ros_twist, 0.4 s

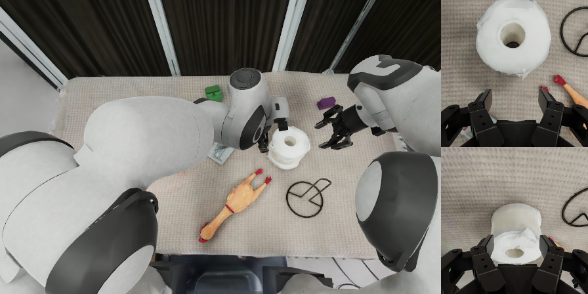R 492 -311 140, -4 50 -86, -100 -8 0, 63. L 477 -122 136, 2 -25 -97, -100 -8 0, 63. Camera 118 -14 888, 40 4 -92, 4 -100 -3

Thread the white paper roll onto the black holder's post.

right_twist: {linear: {x: 0.004, y: 0.034, z: -0.119}, angular: {x: 0.00, y: 0.00, z: 0.00}}
right_gripper: {position: 0.063}
left_twist: {linear: {x: 0.010, y: -0.044, z: -0.120}, angular: {x: 0.00, y: 0.00, z: 0.00}}
left_gripper: {position: 0.063}
